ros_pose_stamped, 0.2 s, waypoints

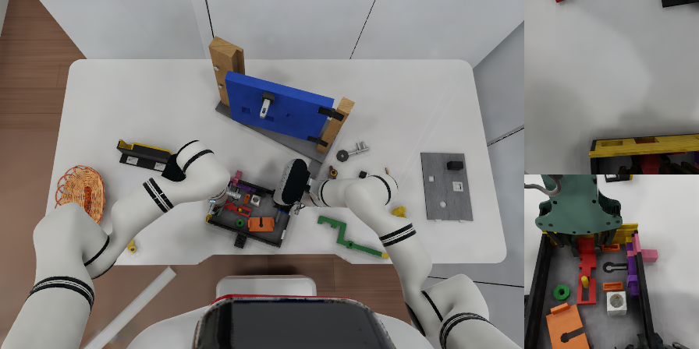R 315 -31 24, 17 47 -87, 94 -34 -1, 8. L 294 111 29, -2 -1 -100, 94 -34 -1, 24. Camera 147 19 872, 25 -1 -97, -2 -100 1
right_pose: {position: {x: 0.3147, y: -0.0314, z: 0.0244}, orientation: {x: -0.792, y: -0.553, z: -0.210, w: 0.151}}
right_gripper: {position: 0.0080}
left_pose: {position: {x: 0.2944, y: 0.1107, z: 0.0291}, orientation: {x: -0.819, y: -0.573, z: 0.008, w: 0.002}}
left_gripper: {position: 0.0236}

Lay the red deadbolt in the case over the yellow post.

right_pose: {position: {x: 0.3149, y: -0.0315, z: 0.0244}, orientation: {x: -0.792, y: -0.553, z: -0.211, w: 0.150}}
right_gripper: {position: 0.0000}
left_pose: {position: {x: 0.2949, y: 0.1139, z: 0.0291}, orientation: {x: -0.819, y: -0.574, z: 0.006, w: 0.005}}
left_gripper: {position: 0.0000}
